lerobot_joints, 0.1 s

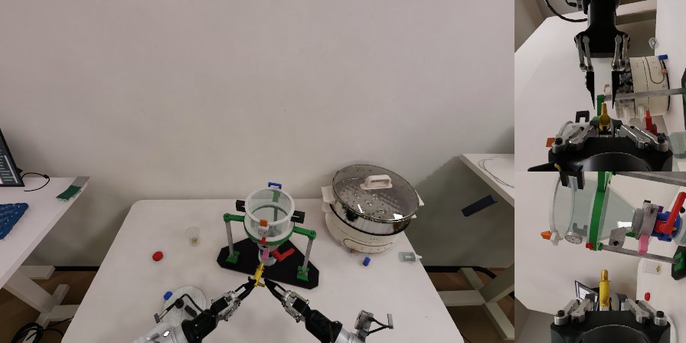R joints -62 36 -22 107 113 4 -31, 391 -26 207, 62 79 5, 18 -7 -98, 28. L joints 59 -43 25 -98 67 -2 -38, 392 12 204, 59 -79 16, 19 -6 -98, 16. Camera 100 -9 833, 76 2 -65, 2 -100 -1
{"right_j1.pos": -61.8, "right_j2.pos": 36.0, "right_j3.pos": -22.2, "right_j4.pos": 106.6, "right_j5.pos": 112.6, "right_j6.pos": 4.4, "right_j7.pos": -30.5, "right_grip.pos": 31, "left_j1.pos": 59.2, "left_j2.pos": -42.9, "left_j3.pos": 24.9, "left_j4.pos": -97.9, "left_j5.pos": 66.6, "left_j6.pos": -1.7, "left_j7.pos": -38.1, "left_grip.pos": 17}

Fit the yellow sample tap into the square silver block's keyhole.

{"right_j1.pos": -63.0, "right_j2.pos": 34.2, "right_j3.pos": -21.9, "right_j4.pos": 107.2, "right_j5.pos": 113.0, "right_j6.pos": 4.8, "right_j7.pos": -32.0, "right_grip.pos": 33, "left_j1.pos": 59.2, "left_j2.pos": -42.9, "left_j3.pos": 24.9, "left_j4.pos": -97.9, "left_j5.pos": 66.6, "left_j6.pos": -1.7, "left_j7.pos": -38.1, "left_grip.pos": 0}
